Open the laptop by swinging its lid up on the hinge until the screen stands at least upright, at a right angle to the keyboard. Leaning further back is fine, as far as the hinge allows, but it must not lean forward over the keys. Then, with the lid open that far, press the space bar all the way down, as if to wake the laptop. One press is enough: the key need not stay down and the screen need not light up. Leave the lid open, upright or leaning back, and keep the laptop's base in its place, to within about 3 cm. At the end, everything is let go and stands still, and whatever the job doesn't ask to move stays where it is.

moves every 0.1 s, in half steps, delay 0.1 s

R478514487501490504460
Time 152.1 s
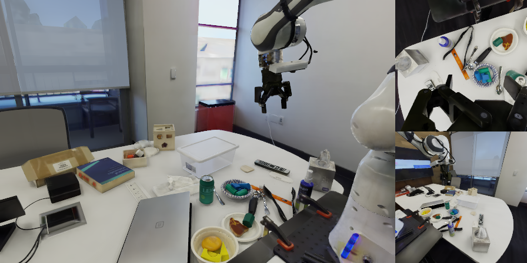C520 R576558463519597488408514463089e603449366

R453528473505482507460
R431540460506472511460
R438534459506476511460
R436534454507474512460
R436532454508472516460
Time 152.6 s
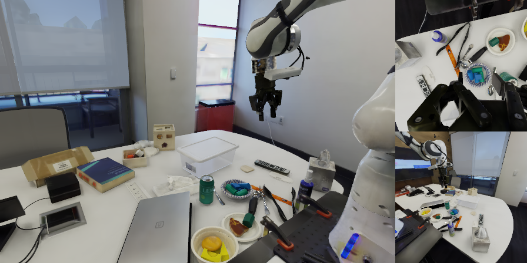C520 R568564460518598492412513454050e602449366

R429534448509470518460
R444526453508476516465
R443528451508474514476
R439530452508472516486
R432536449508468516500
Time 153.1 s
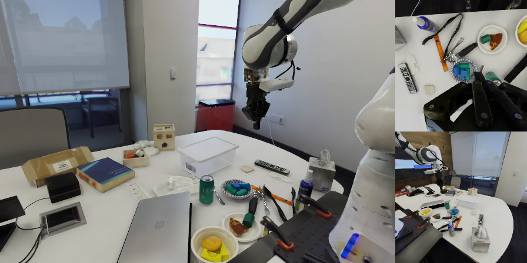C520 R557571454512599499420509441002e602449364

R443528455508474514500
R442532454508474514500
R440536454506472515500
R432542451506470517500
R446536458505476513500
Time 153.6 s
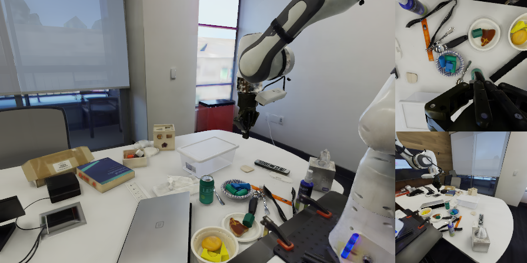C520 R546579446505600505430507429000e601449363

R443542462505474513500
R439548463507472512500
R431554460508470514500
R444548465505476513500
R443552464505474513500
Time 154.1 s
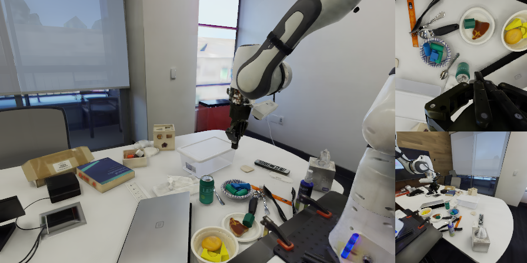C520 R535587440497599509442506419000e598449365

R442554466505472513500
R436560462507468512500
R447550469506474511500
R447556469506474511500
R446560469507474512500
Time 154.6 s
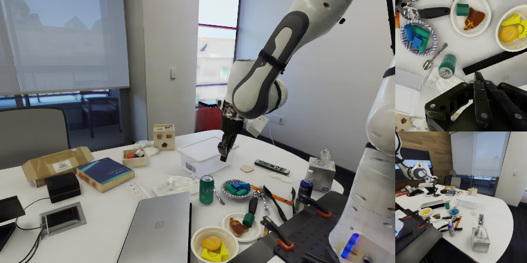C520 R525596433488599512456506410000e590451371

R440566467507470512500
R451558472506476511500
R451562473506474511500
R452566480506472511500
R451570482509472512500
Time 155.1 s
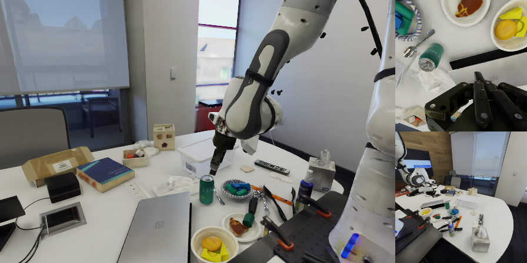C520 R516607426479597513471506405000e580455379

R457562488506476511500
R458560490505478509500
R461554493505480509500
R463546497505482509500
R467540498505482507500
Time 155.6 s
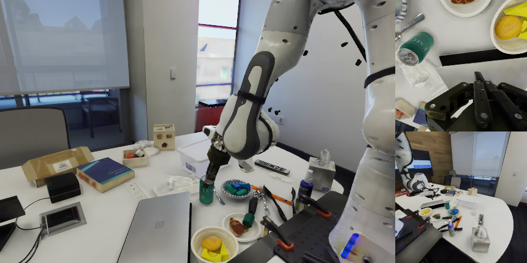C520 R510617423473595513483509402000e571463390

R471534498505484507500
R474526499505486507500
R477522500504488505500
R478520500504490505500
R480518499504490505500
